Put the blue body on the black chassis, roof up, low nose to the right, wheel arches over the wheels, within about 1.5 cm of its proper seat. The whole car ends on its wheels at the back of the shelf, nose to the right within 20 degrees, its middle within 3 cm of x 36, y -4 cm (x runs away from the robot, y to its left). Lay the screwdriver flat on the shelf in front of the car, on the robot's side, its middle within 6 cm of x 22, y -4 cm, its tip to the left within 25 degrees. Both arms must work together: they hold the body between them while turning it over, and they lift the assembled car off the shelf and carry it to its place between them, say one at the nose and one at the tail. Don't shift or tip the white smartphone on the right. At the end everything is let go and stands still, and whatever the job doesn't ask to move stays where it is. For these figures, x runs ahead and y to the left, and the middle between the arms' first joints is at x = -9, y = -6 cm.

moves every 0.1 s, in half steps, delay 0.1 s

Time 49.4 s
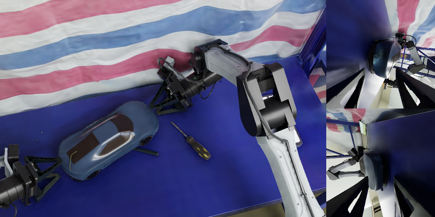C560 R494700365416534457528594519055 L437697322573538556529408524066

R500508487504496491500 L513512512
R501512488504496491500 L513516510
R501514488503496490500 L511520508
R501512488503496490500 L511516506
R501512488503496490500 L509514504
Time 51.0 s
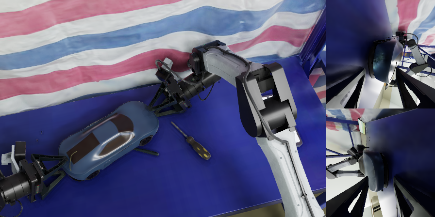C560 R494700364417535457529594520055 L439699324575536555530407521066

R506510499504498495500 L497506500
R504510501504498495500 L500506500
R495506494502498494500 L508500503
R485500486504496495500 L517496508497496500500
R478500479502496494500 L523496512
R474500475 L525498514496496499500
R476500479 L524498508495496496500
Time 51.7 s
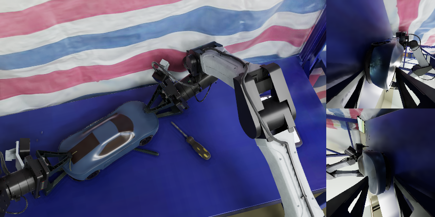C560 R491700362418536456529593522055 L442699326574538555532408521066

R480500483496502495500 L525498506496498495500
R486500485495502496500 L522498501496500495500
R485500484 L518496496496502495500
R488498483497498498495 L516494492496504495500
R488496483497496498495 L516492492498504496500
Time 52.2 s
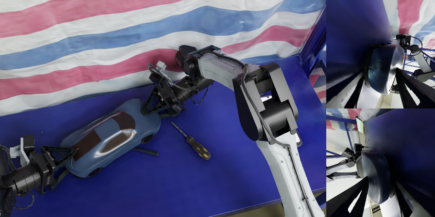C560 R489700361418538458532592521055 L444699329572539557531408523066

R488486483498496499495 L516482492501506496495
R488474486500496500509 L514470491501506496495
R488458486 L514452491501506496495
R488440486 L514434495504506498509
R486426492506496502500 L512424501508506499500
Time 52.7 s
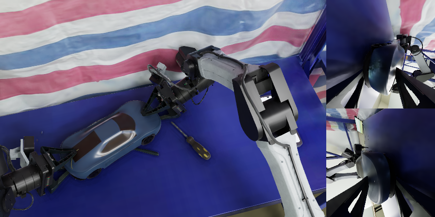C560 R489700359418538456534593517055 L444699327572541556530409528065

R486414499511496506500 L511416508514506498500
R482416507517496508500 L509422514520506500500
R481424508518496509500 L510432517522506501500
R482436507517496508500 L509442514520508500500
R485444504514496508500 L510448513518508499500
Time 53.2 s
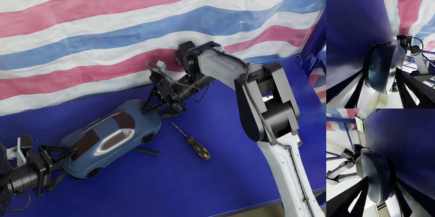C560 R490696358419538455535592515055 L444694326572543555530410531065

R484444505514496508500 L510448513518508499500
R484446505516496509500 L510448513518508499500
R485452504514496508500 L512454511518508499500
R486458499511496508500 L511460508516508499500
R486460499511496508500 L511462508514508498500
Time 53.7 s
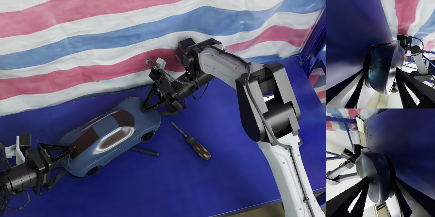C560 R489694359419539456535592517055 L444693327571542556530409530065

R486460499511496508500 L511460508514508498500
R487464498510496507500 L512464507514508498500
R488470496508496506500 L511468506511508498500
R488472496508496506500 L512470504510508497500
R488472496507496508500 L512470504510508497500
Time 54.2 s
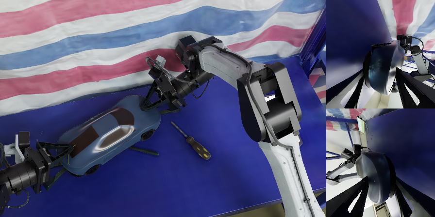C560 R489693359419539456535592518055 L444691327571542557530409529065

R494472508508508506500 L509470532510518497500
R503470520508518506500 L505468559511530496500
R512470521502526504500 L504470581514538495500
R514476515494528501500 L504476581514540495500
R510484510492528501500 L504482578512540494500
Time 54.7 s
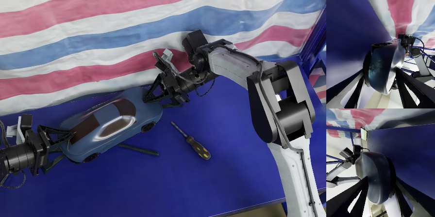C560 R491691364414540467535592520055 L443689335576543549534410526066

R507486510492528501500 L504486578513540492500
R506502509493526500500 L506504572514538491500
R502514507493522500500 L508516566514534491500
R500514497493514500500 L510516540514526491500
R498520493492508501500 L514520525514520491500
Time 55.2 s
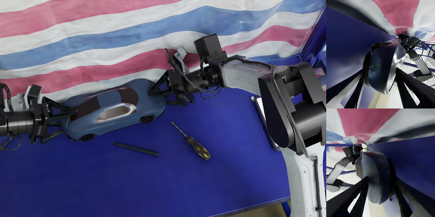C560 R494693371409540487539591512056 L442691353585543530539410518066

R498522493493506502500 L516520519513516492500
R498516493495504504500 L515514514512514491500
R497522488490500503500 L516520505509512492500
R495526486490498503500 L518522499509510492500
R494528488492498504500 L517522498508508493500
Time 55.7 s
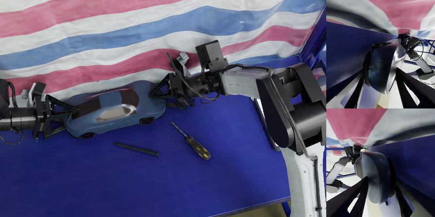C560 R495697372409541492540591511056 L441696357587541526539409514066

R495532486491496506500 L516524495506508492500
R496536485488496503500 L516528492503508492500
R496538485486496505500 L516530489503508492500
R495530486489496504500 L516522492505508494500
R500528487489496504500 L512520491505508494500
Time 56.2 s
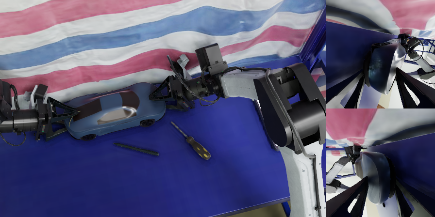C560 R495700372409542493541591512056 L441699357588541526538409513066

R502532487489496504500 L510522490505506494500
R501530488489496504500 L510522490505506494500
R502532487488496506500 L510522490502506494500
R502530487486496505500 L511522488500506493500
R504530485486496505500 L511522488500506493500
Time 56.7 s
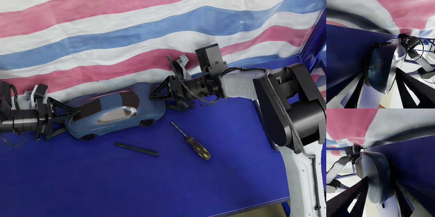C560 R495700372409541494540591513056 L441699358588541526539409512066

R502530484486496505500 L511522488500506493500
R502530484486496505500 L511522488500506493500
R502530484486496505500 L511522488500506493500
R502530484486496505500 L511522488500506493500
R505518484484496508514 L507518488500506493500
R506506485484496511506 L502514487500506493500
R514506485483496512500 L501514488499504492500
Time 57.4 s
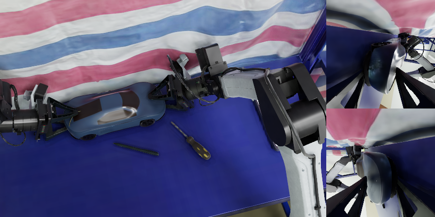C560 R495699372409540493539591513063 L441699357588540526539409510065

R521510488484496515500 L501512488498502493500
R534506491485496516500 L502512491498502493500
R546506495484494515500 L500512490496502492500
R556502495485494514500 L502504491497502488514
R565496507490496513500 L499494494499500484512
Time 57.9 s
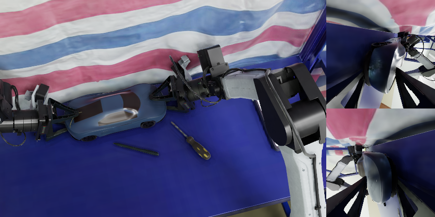C560 R496699371408538491537593509062 L442699357589540524539408508068

R565484517496498512500 L484498491499498484507
R563472523500500510500 L470502487499498484500
R553452523504498511500 L453498482501498486500
R544434521508498513500 L435492486506498489500
R539414522511498516500 L426468492510496490500
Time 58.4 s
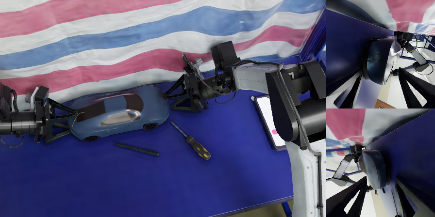C560 R505698371409539487539592501062 L441697354592534521532406512078

R536402522512500517500 L429450494516496489500
R532414521512500517500 L447450497518498489500
R526432519508500516500 L462460501519498492500
R522454514504500515500 L472476504516496492500
R520464513502502514500 L476482502510496493500
